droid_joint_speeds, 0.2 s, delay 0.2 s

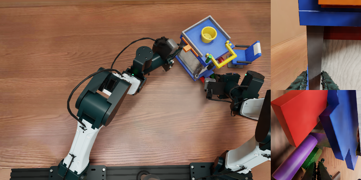R joints -19 103 29 32 -29 -102, 369 -300 24, 76 23 -61, 63 -3 78, 0. L joints -32 135 70 59 26 2, 456 -132 118, 52 -85 -8, -85 -52 0, 14. Camera 18 46 899, 33 -1 -95, -3 -100 0

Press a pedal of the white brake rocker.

[-0.02, -0.24, 0.01, -0.26, 0.01, -0.01, 1.00, 0.02, 0.00, 0.00, 0.00, 0.04, -0.05, 0.94]
